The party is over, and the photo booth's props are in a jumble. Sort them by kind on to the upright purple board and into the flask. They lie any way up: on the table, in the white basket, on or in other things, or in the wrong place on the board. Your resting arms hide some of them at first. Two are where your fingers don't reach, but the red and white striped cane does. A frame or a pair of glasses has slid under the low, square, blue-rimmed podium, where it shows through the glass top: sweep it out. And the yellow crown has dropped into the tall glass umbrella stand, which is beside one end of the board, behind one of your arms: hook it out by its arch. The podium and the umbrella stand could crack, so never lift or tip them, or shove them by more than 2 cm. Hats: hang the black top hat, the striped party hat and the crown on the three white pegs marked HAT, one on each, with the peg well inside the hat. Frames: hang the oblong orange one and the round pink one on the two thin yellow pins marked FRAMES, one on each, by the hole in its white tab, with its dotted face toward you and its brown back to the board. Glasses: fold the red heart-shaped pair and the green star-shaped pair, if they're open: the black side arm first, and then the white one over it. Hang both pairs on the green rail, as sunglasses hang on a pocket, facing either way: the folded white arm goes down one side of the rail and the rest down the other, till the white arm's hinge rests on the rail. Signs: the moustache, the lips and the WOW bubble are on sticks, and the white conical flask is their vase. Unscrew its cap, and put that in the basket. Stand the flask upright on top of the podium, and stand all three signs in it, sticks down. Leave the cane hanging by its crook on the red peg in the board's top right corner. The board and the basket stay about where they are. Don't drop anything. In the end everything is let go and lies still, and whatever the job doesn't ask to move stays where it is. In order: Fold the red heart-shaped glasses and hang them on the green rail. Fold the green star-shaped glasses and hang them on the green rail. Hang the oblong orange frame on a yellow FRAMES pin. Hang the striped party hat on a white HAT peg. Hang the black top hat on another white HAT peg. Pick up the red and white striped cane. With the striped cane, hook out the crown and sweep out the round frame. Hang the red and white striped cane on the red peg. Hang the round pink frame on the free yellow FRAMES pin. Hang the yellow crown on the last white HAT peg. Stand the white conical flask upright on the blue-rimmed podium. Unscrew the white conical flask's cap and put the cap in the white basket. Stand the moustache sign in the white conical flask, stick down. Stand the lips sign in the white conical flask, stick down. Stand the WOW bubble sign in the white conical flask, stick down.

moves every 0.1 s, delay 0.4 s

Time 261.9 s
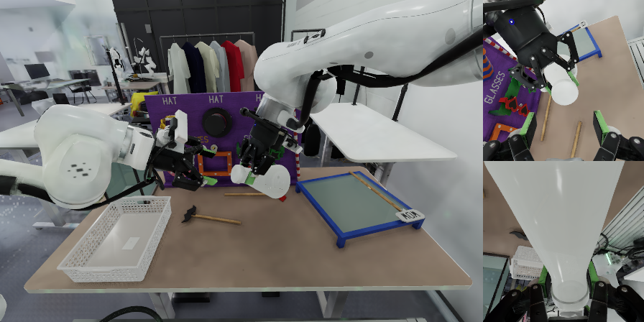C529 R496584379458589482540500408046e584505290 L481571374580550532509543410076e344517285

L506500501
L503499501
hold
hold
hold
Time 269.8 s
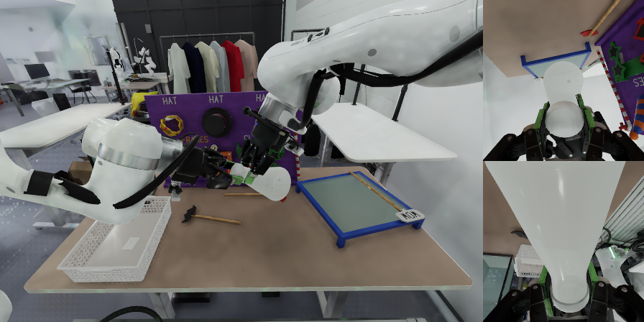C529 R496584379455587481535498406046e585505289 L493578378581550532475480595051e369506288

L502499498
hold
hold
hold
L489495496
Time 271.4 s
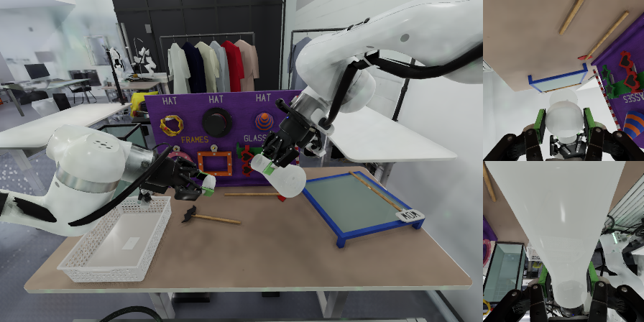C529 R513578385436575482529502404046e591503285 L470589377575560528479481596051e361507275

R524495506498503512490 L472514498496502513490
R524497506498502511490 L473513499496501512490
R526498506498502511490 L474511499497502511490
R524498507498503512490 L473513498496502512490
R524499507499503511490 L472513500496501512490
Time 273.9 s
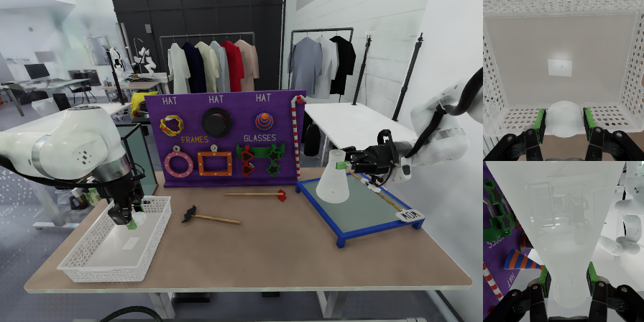C529 R567584400400505494506498400046e605514312 L412616374504600501501499600051e382502267

R501497501
R500497500
R500498500
R500498500
R500498500
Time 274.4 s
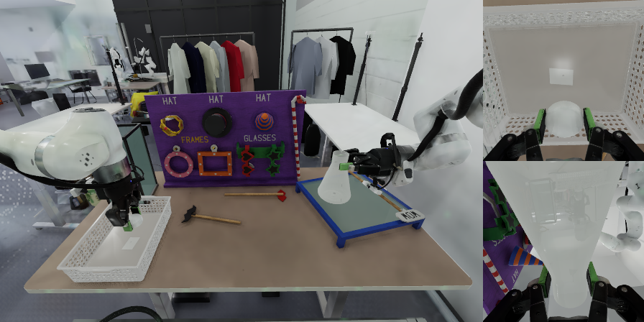C529 R569585401400502495505498400046e606516315 L410618374500600500501500600051e384502269

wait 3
R499506501 L500513500
R498514503 L500526500
R498513503 L501523500
R498509503 L501518501
R500504502 L501514501
R500505501 L500521500
R500505500 L501514501
R500504500 L501508501
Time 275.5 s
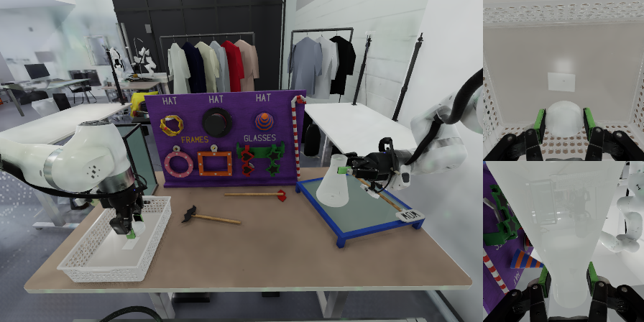C529 R569589402400501495505498400046e607517316 L410625374500600499501501600051e386502273

R500504501 L501507500
R500505501 L500511499
R500505500 L501510500
R500503500 L501505501
L500505500
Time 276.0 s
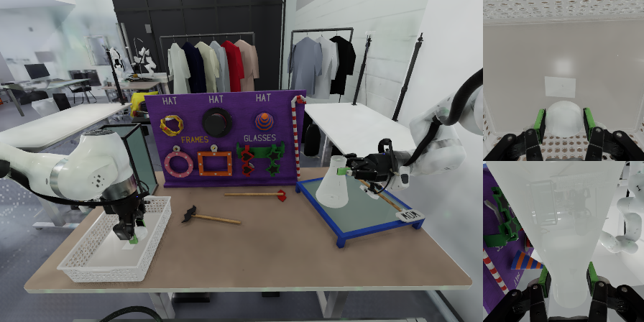C529 R569591402400501496504498400046e607518317 L410632374500600499501501600051e387502277

L500507500
L500509500
L501506501
L501502501
hold
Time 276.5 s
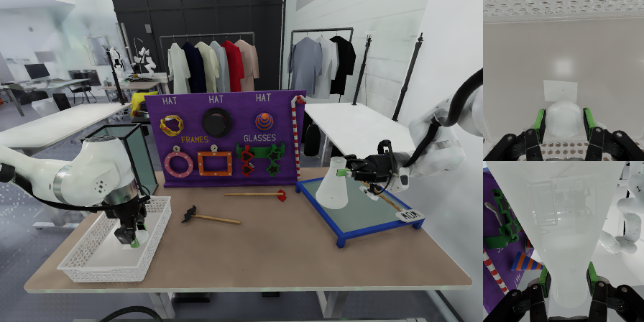C529 R569592402400501496504498400046e607518318 L410636374500600499501501600051e388502280

hold
hold
R500500501500500500529 L500500500500500499515
R500500501500500500529 L500500500500500499515
R500500500500500500529 L500500499500500500515
R500500500500500500522 L501500499500500500509
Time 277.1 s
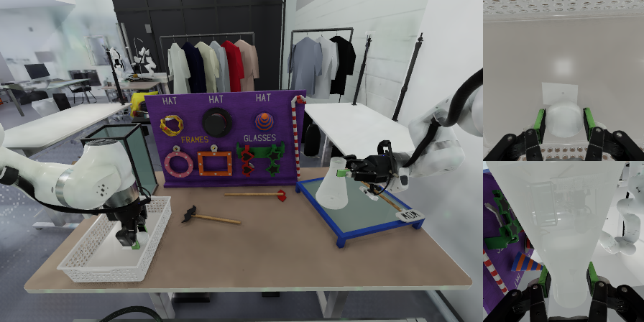C529 R569592402400502495505498400046e607518318 L410637374500600499501501600051e389502281

R500500500500500500514
R500500500500500500505
hold
hold
hold
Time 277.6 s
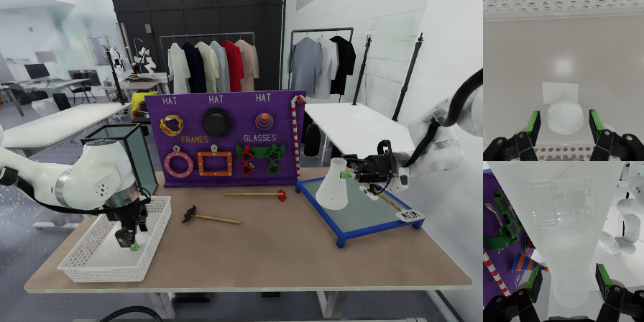C529 R569592402400502495505498400075e607519318 L410637374500600499501501600066e388502280

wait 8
R513500500 L500485500
R526499501 L500470500
R523499500 L499473499
R518499500 L498476499
R515500501 L500476500
R525499502 L501463501
R519499500 L499474499
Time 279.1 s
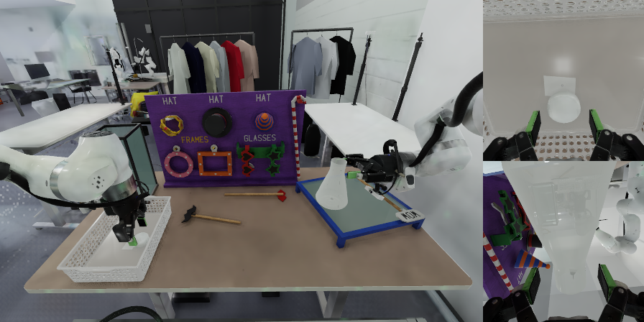C529 R577592402400501496504498400076e609520319 L410628374501600500501500600066e386502275

R513501498502497498460 L505482504500501500466
R513501497505495496460 L512480510500502498466
R519500497505495496460 L515472512499502498469
R519501493507493495468 L511482508498502498479
R514504491510489492477 L511494507499502498488
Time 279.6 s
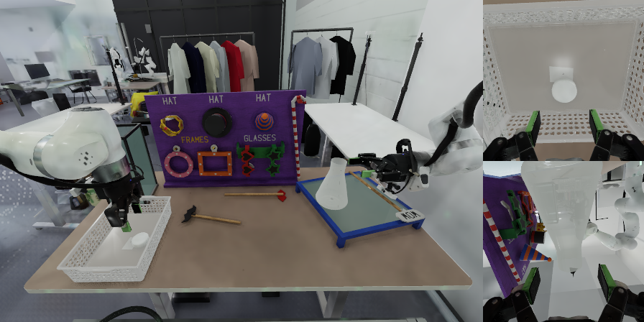C529 R584592402400502495505499400073e613522321 L411617374501600500502500600062e383502268

R512503491512487490487 L512499508499502498500
R514502491512487490500 L511496509500502498500
R515504489511488491500 L511495509499502498500
R515504490511488491500 L511495508499502498500
R514504491512488491500 L511496509499502498500
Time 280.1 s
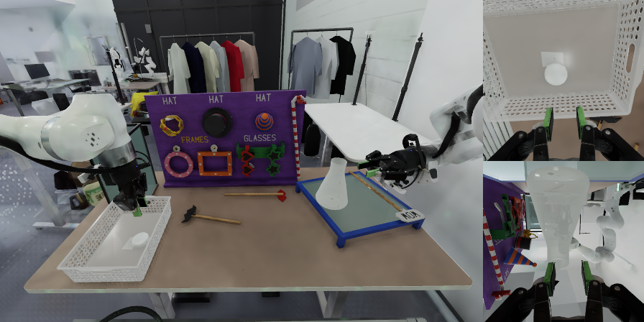C529 R593593399403517481522514403031e614524322 L418609379506600499506501600031e384502270

R514503490512488491500 L512496509
R514503490512488490500 L511499508499502498500
R514503490512488490500 L512501509499502498500
R514504491512488491500 L512503509499502497500
R514503490511488491500 L512502510500502498500
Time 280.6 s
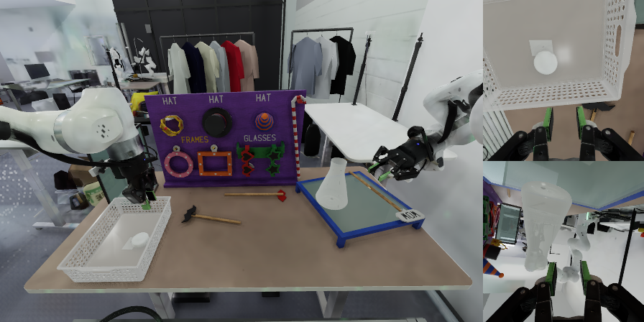C529 R601595394413537467545529415031e613523322 L423607383509600499509501600031e386502275

R514504490511488491500 L513501510500502498500
R513503490512488490500 L512501510499502498500
R513504490512489490500 L512503509499502498500
R514504489512489491500 L511505509499502498500
R514504489512488491500 L512506508500502498500
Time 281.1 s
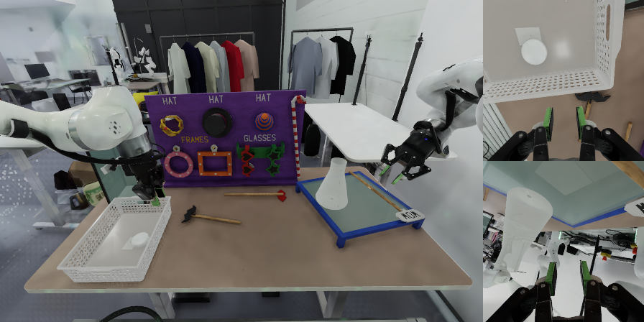C529 R609596390430559459567536435031e610519317 L429607388513599498513501599031e389502281

R514504490512488491500 L511507509500502498500
R513503490512488491500 L510507509499502498500
R513504489512489491500 L511507509499501498500
R514505489512489491500 L511507509499501498500
R512504490512488491500 L511507508500502498500
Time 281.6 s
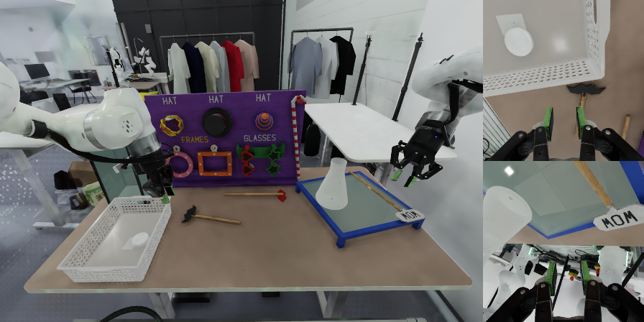C529 R616598385450578462585535460031e606512307 L435610392517598496517501598031e393503286

R513504490512488490500 L510508508500502498500
R513504490512489490500 L510509508500502498500
R513504489512489491500 L511510508
R514504490512488491500 L511510508500501498500
R512504491511489492500 L510509507499502498500
